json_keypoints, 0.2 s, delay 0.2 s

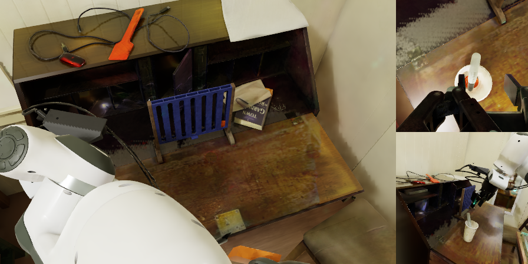R 437 113 226, 36 -20 -91, -51 -86 -1, 51. Camera -4 4 908, 55 -20 -81, -34 -94 0
{"arm": {"points": [394.0, 136.6, 335.6, 454.8, 143.2, 226.5, 418.8, 82.3, 225.7]}}

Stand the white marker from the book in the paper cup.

{"arm": {"points": [395.9, 136.8, 336.5, 457.0, 142.9, 227.5, 421.1, 82.4, 226.7]}}
